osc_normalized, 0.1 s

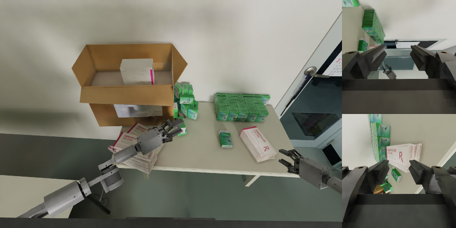R 516 -583 149, 79 21 -58, -56 -15 -82, 45. L 564 -40 336, 55 -84 0, -1 0 100, 53. Base. Camera 105 -1 932, 67 0 -75, 1 -100 0

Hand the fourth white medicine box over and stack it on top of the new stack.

done
